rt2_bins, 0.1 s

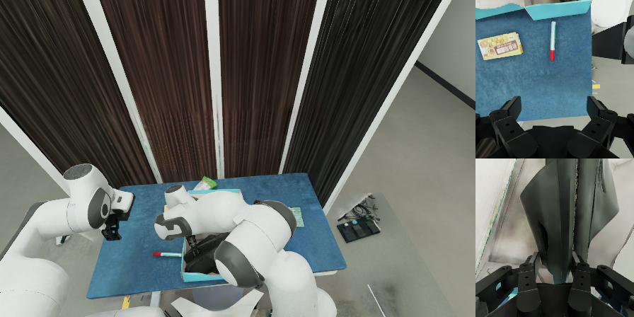R 329 110 102, -34 -16 -93, -84 -40 38, 40. L 325 349 327, 1 0 -100, -100 1 -1, 85. Camera -72 -66 1127, 68 -2 -73, -2 -100 1

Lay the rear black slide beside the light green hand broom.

0 128 128 144 128 128 128 254 128 128 128 128 128 128 0
